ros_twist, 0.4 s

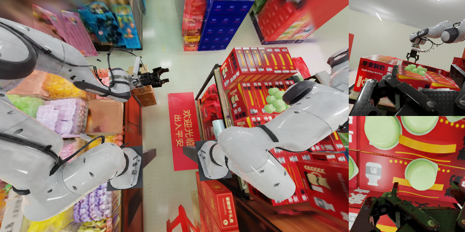R 359 -985 456, -1 1 -100, 98 18 -1, 88. L 469 -24 558, 1 -97 25, -96 6 26, 88. Camera 75 2 1094, 25 -7 -97, -8 -100 5

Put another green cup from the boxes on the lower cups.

right_twist: {linear: {x: 0.003, y: 0.002, z: -0.048}, angular: {x: 0.00, y: 0.00, z: 0.00}}
right_gripper: {position: 0.088}
left_twist: {linear: {x: 0.000, y: 0.000, z: 0.000}, angular: {x: 0.00, y: 0.00, z: 0.00}}
left_gripper: {position: 0.088}
